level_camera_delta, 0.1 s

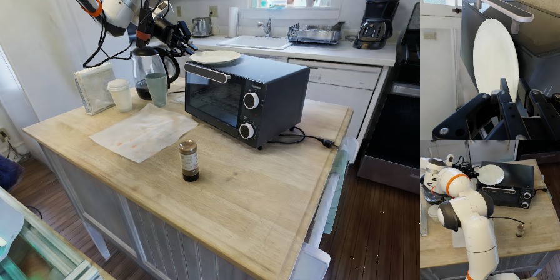R -67 160 852, 76 44 -48, -39 90 21, 19. Camera 395, -2 53 85, 100 4 0

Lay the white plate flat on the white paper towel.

R511508494504498500498
